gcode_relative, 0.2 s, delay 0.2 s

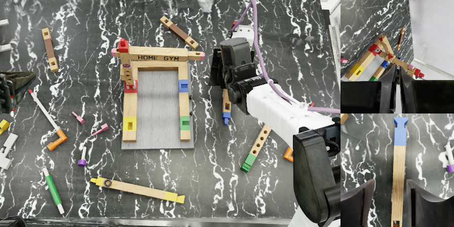R 461 -181 50, 70 -3 -71, -4 -100 1, 50. L 329 269 256, 81 -10 -57, 56 -13 82, 0. Camera 61 -27 803, 34 0 -94, 4 -100 2

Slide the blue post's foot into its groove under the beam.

T1 G91 G1 X2.0 Y-0.8 Z-4.1 A0.0 B0.0 C0.0 S50.3
